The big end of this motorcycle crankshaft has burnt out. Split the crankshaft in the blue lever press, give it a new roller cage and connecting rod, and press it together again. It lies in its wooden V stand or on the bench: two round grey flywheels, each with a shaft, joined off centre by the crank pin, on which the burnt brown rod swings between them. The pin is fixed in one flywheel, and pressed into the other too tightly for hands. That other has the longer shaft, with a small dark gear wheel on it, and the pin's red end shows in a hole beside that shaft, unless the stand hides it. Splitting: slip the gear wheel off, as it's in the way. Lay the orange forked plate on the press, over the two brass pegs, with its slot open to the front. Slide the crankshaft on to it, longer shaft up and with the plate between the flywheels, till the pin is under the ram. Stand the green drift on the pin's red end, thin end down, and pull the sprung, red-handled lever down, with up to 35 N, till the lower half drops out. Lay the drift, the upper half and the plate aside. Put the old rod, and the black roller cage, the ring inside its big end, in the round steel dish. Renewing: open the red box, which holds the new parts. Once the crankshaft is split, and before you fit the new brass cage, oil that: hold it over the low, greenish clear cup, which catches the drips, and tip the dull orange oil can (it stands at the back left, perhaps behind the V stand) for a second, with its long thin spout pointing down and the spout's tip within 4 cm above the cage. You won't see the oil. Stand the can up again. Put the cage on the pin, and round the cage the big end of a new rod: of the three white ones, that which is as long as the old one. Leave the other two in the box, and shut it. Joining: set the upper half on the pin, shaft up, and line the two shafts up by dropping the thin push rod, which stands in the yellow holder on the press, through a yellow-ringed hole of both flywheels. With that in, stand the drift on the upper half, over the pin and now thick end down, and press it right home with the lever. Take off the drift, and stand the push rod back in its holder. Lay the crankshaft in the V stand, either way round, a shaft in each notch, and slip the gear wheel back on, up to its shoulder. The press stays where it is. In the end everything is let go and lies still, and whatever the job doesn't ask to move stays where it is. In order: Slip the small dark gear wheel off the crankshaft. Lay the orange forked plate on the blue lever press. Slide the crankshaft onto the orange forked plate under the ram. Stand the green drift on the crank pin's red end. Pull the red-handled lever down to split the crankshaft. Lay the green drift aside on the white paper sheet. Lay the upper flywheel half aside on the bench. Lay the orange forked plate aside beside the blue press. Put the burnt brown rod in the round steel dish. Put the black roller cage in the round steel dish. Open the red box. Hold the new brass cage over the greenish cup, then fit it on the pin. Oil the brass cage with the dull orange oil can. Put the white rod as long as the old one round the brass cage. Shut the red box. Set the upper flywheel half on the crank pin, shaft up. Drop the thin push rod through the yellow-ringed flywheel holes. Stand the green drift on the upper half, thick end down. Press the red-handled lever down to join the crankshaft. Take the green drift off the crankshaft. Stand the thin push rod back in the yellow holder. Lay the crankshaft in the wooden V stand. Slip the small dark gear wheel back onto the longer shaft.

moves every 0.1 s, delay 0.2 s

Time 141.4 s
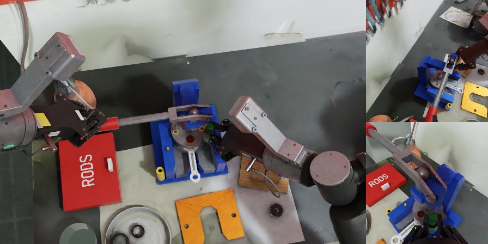C568 R517693319431553549558500581014e601699230 L471663314553576538558500419012e396622219

R498498499
R498498499
R498497499
R498497500
R498497500
R498497500
R498497500
R498498500
R498498499
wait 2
R497500499500503501490
R494501499501505502490
R489503498500504502490
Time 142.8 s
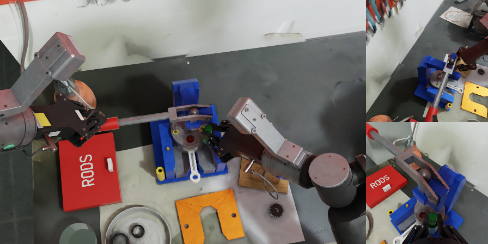C568 R518692320432553551560500580014e598700229 L471663314553576538558500419012e396622219

R488503498500503502490
R486500499
R485500499
R487500501
R490500501
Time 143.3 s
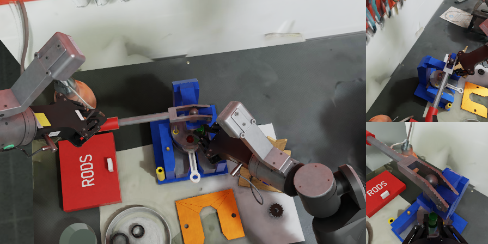C568 R512693319433551555564501577014e592703227 L471663314553576538558500419012e396622219

R494501501
R495501500
R497503500
R498504500
R500504500
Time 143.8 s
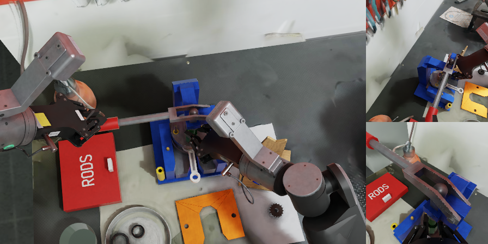C568 R509693319433550555564501577014e590703227 L471663314553576538558500419012e396622219

R500503500
hold
hold
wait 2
R500501500500500500514
R500500500500500500509
